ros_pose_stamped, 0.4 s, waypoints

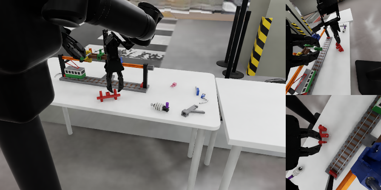R 442 -149 55, 1 1 -100, 49 -87 0, 22. L 483 37 208, 22 -57 -79, 5 82 -57, 15. Camera -420 -484 559, 84 19 -50, 22 -98 1
right_pose: {position: {x: 0.4423, y: -0.1485, z: 0.0546}, orientation: {x: -0.967, y: -0.255, z: -0.005, w: 0.003}}
right_gripper: {position: 0.0217}
left_pose: {position: {x: 0.4834, y: 0.0368, z: 0.2084}, orientation: {x: -0.010, y: 0.947, z: -0.302, w: 0.114}}
left_gripper: {position: 0.0153}

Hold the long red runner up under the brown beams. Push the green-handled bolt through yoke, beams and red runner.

right_pose: {position: {x: 0.4431, y: -0.1466, z: 0.0547}, orientation: {x: -0.967, y: -0.255, z: -0.005, w: 0.002}}
right_gripper: {position: 0.0000}
left_pose: {position: {x: 0.4838, y: 0.0369, z: 0.2090}, orientation: {x: -0.010, y: 0.947, z: -0.301, w: 0.113}}
left_gripper: {position: 0.0000}
